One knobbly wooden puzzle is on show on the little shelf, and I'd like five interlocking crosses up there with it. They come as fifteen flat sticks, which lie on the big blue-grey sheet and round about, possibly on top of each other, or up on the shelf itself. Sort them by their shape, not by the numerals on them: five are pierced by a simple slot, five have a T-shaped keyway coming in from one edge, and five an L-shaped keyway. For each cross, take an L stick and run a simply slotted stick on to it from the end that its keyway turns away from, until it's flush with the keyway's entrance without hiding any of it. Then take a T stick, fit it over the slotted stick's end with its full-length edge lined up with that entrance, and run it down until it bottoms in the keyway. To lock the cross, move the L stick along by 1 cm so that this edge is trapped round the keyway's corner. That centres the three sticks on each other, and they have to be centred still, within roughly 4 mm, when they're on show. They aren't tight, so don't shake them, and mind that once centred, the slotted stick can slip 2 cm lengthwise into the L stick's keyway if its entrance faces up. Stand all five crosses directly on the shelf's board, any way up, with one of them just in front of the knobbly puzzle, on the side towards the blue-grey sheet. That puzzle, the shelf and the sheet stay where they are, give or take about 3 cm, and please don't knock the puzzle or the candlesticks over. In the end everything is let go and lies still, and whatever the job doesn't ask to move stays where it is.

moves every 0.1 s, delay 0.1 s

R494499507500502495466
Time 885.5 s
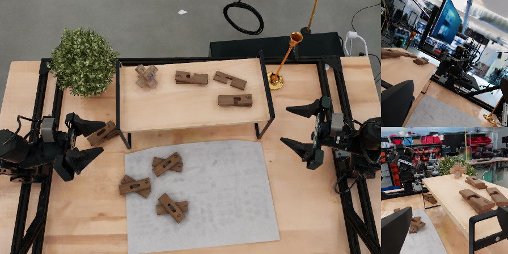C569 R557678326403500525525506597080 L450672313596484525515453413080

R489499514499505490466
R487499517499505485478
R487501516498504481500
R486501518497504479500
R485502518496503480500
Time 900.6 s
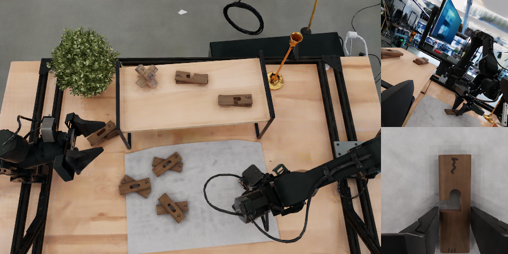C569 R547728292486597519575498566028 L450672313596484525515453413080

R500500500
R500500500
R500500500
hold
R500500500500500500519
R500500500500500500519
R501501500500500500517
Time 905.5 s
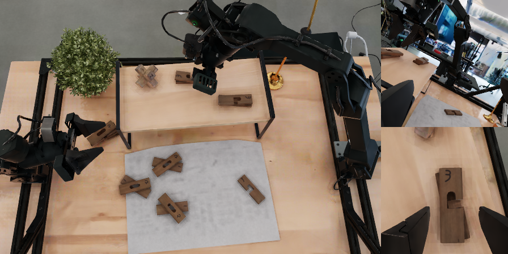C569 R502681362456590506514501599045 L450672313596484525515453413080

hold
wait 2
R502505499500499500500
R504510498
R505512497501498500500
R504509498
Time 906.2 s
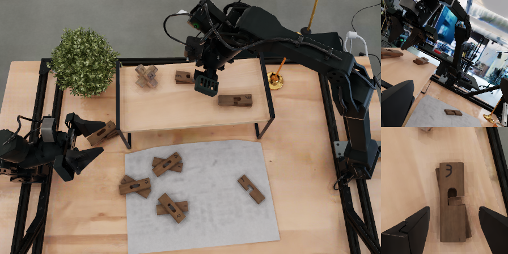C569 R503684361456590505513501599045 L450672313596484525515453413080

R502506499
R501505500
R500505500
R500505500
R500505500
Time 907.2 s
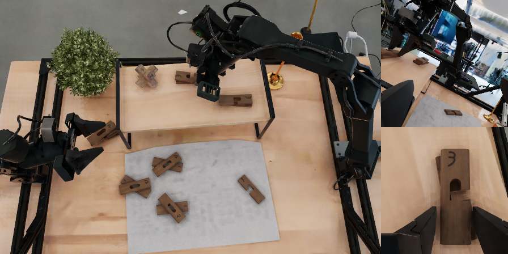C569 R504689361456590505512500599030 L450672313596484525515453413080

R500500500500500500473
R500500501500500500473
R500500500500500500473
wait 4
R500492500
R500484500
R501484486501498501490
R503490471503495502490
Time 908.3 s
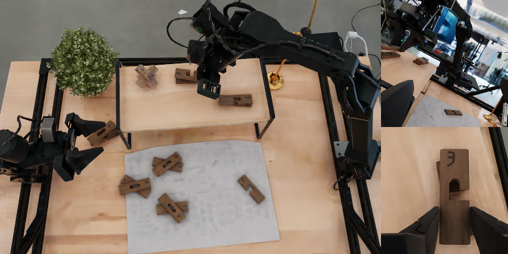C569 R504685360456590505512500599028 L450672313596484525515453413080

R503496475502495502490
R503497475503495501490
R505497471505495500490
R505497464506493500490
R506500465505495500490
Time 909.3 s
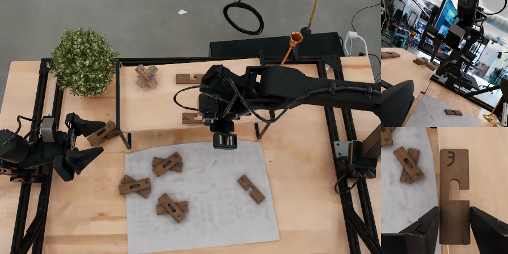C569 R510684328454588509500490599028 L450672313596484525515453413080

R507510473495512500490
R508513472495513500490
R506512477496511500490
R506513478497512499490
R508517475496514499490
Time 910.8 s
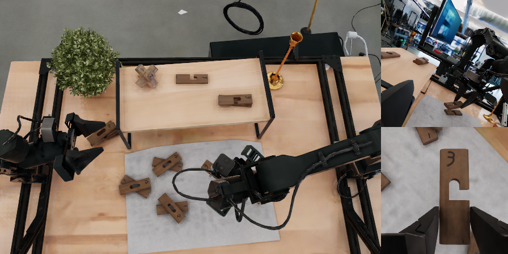C569 R523709296468591527560498580028 L450672313596484525515453413080

R506520490501510502490
R505519492501508502490
R505519493501507501490
R504515494500506501490
R503510496500504501490
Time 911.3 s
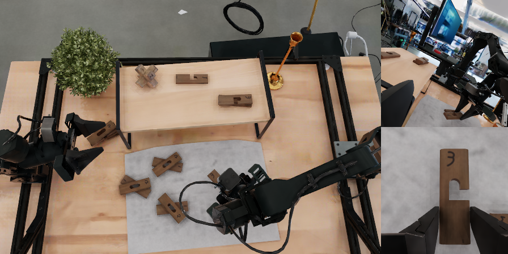C569 R526720291470590533572499569028 L450672313596484525515453413080

R503508497
R502507497501501499490
R502507498
R501505499
R502505498
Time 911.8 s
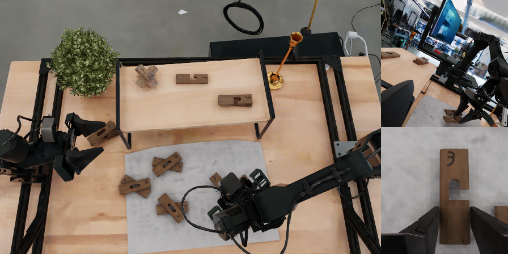C569 R527723290471589534574498567028 L450672313596484525515453413080

R501505498
R502505499
R501504499
R501503499
hold
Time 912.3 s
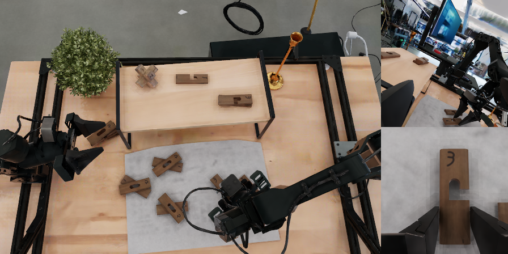C569 R528725289471589534574498567028 L450672313596484525515453413080

hold
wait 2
R499501500501500499490
R499504500
R500505500
R501505500
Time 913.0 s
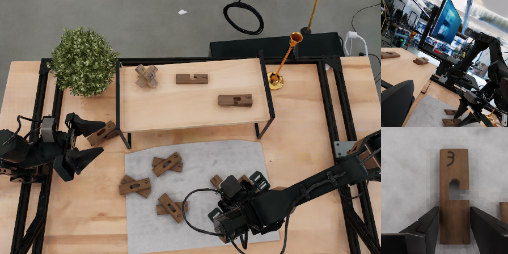C569 R528727289472589535574497567028 L450672313596484525515453413080

R500505501
R500505501
R500505500
R500500500
R500500500
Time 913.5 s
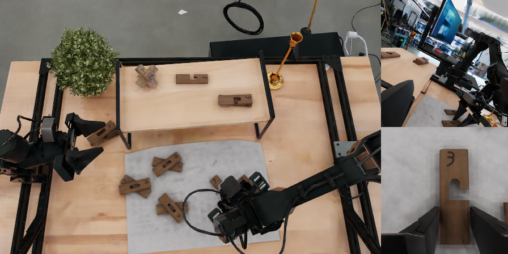C569 R528728289472589535574497567028 L450672313596484525515453413080

hold
hold
hold
R501501500500500500519 L500503497500502506466
R500500500500500500519 L499507494501503512466
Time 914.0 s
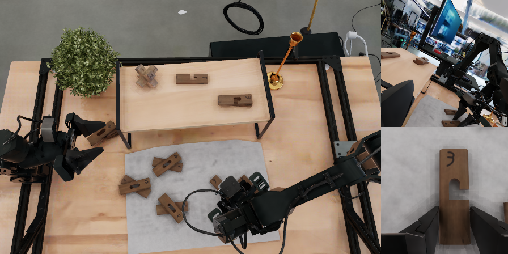C569 R528728289472589535574497567028 L450672313596485524515453413074

R500495500500500500517 L498506495501503512478
R499488500 L498506496500502510495
R500485500 L498503498500501508500
R500485500 L498503497500502507500
R500487503501497498500 L497504498500502508500
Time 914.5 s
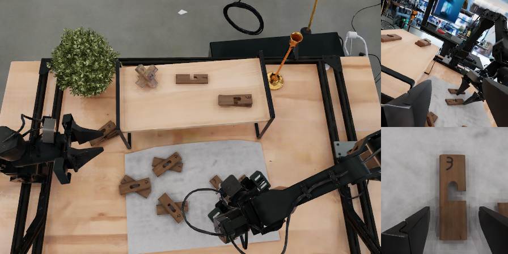C569 R528724289472589535574497567045 L449675311598502520519456412046

R500488506502493496500 L497506496501502510500
R499486508503491496500 L496506496501502511500
R499490506502493497500 L497504498501501507500
R499491505502490496500 L496505497500502509500
R500490507503486493500 L495509495500503513500
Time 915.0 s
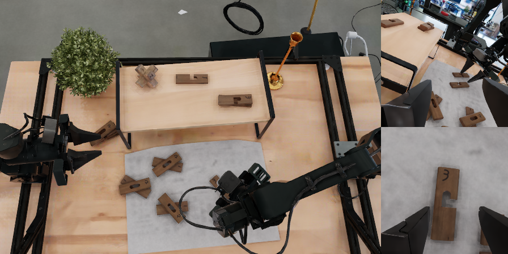C569 R527719292473590535566490575045 L448677309597516517523459411046

R499491505502489495500 L496506497500502510500
R500491505502489495500 L496507496501502509500
R499490507502487494500 L494509494501503512500
R499491506502489495500 L495507496500503510500
R499491506502489495500 L495507496500503510500
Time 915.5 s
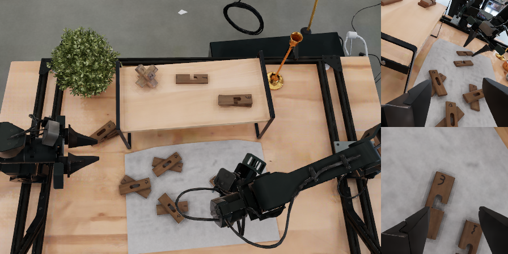C569 R527714295475591533546481587045 L445681307593535513526464410046

R499489506501487494500 L494509494500503512500
R499490507501488495500 L495508496501502510500
R499491507501488496500 L495508496501503509500
R499490507501487495500 L495509495501503511500
R498490507501488496500 L495509495500503510500
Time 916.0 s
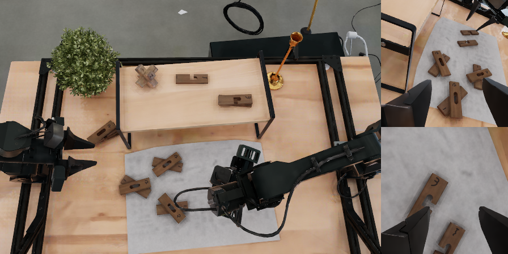C569 R526710298477593530527476593045 L443685305586550508527468409046

R498490507501487496500 L495509496500503510500
R498489508501486496500 L495510495500503512500
R498490508501488496500 L496509495501503510500
R499490508501488496500 L496509496501503510500
R498489508501486497500 L496510495501503511500
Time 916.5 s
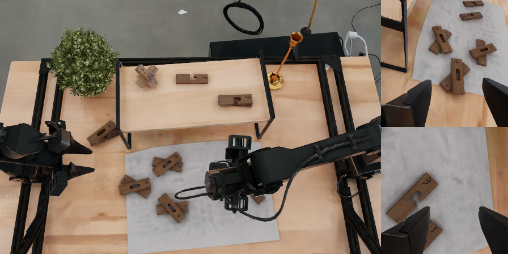C569 R525705302479594526503474596045 L440690302576565504527473408046

R498490508501487497500 L497509495501502510500
R498491508501487497500 L498510495501503510500
R498490509501486496500 L498511496501503511500
R498490508501487497500 L498509495500503511500
R498490509502487498500 L499510495500502511500
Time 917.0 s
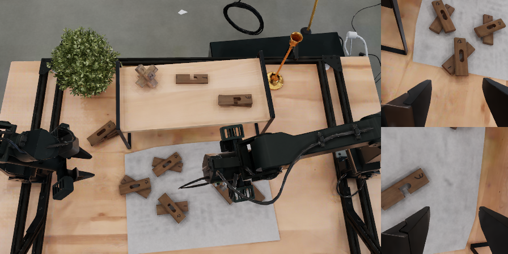C569 R524701306479595523478473594045 L439695299563578501527479406046

R498491510502487497500 L499511495501502511500
R498490509501487497500 L500510495501502510500
R498491509500490498500 L501508496501502508500
R498491510500493499500 L501508497501501507500
R497490511500493500500 L501507497501501507500
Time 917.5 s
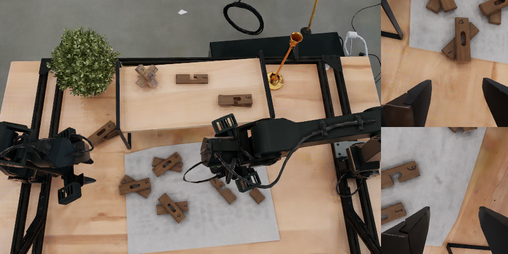C569 R523696311479596520459473587045 L439699297549587499527484405046

R497490511499493499500 L501507497500501508500
R498492508499495499500 L501506498500501506500
R498492509499499501500 L501505498500501505500
R497493511498502502500 L502504498501501504500
R497492512497504502500 L502504498501501504500
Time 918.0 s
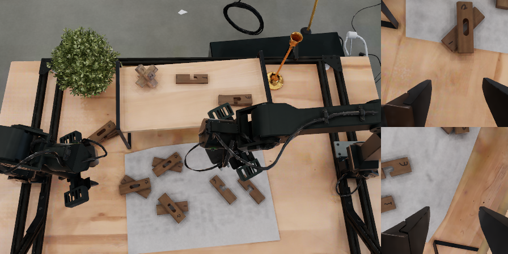C569 R522692316478596517454475585045 L439703296538593499527487405046

R497491512497504502500 L502505498501500505500
R498491512497504501500 L502505499500500505500
R497491512497504502500 L502504498500500504500
R497491512497504502500 L502504498500500504500
R497493510497503501500 L502503498500501504500
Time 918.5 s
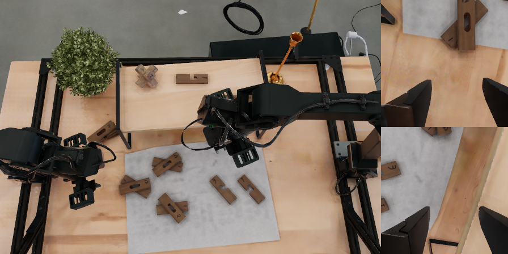C569 R520688322476596513461478589045 L440705295531595499527490404046

R497493511497503502500 L502504499500501504500
R498494512497504502500 L503504499501500504500
R497493513497504502500 L503504499501500504500
R497493513497504502500 L503504498500500504500
R497494513497504502500 L504504498500500504500
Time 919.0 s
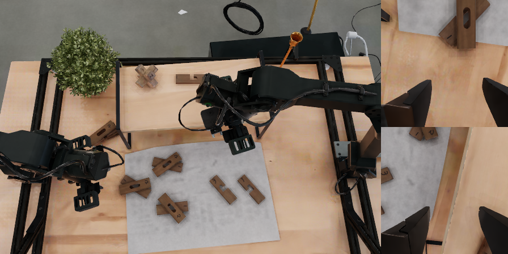C569 R518685328475596510467482593045 L441707294524597499527492404046

R497494513498504502500 L504504498501500504500
R497494513498504502500 L503504499501500504500
R497494512497503502500 L503504499500500504500
R497495512497503501500 L504504499500500504500
R497497513497503501500 L504505498500500504500
